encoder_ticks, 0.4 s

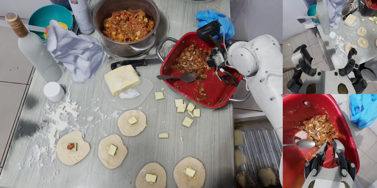R joints 10 -64 -2 -48 -5 -14 59, 675 -188 69, 47 25 -85, 60 -79 10, 17. L joints 113 -29 -162 -118 -8 -18 -80, 355 440 260, 75 -31 -58, -40 -92 -3, 120. Camera 189 8 815, 39 5 -92, 12 -99 0
2167,1314,2028,1500,1990,1892,2714,17,3336,1713,202,704,1958,1840,1139,120

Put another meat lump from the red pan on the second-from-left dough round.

2176,1322,2032,1488,1992,1896,2720,15,3336,1713,202,704,1958,1840,1139,120
